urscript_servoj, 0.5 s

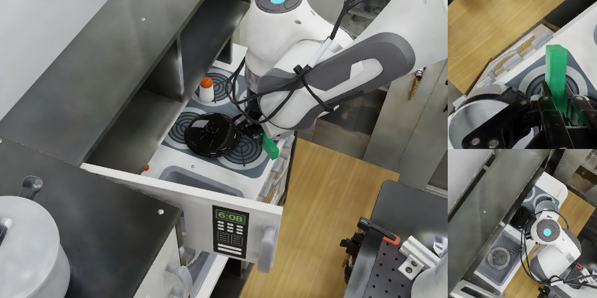R joints -14 -5 1 -146 -2 142 24, 441 -105 162, 1 -2 -100, 60 80 0, 15. Camera 225 531 1034, 25 -53 -81, -90 -43 0
servoj([-0.2481, -0.0841, 0.0176, -2.5533, -0.0321, 2.4841, 0.4169])
rq_move(212)

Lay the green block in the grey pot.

servoj([-0.3367, 0.0449, -0.1000, -2.3486, -0.0050, 2.3936, 0.0063])
rq_move(255)
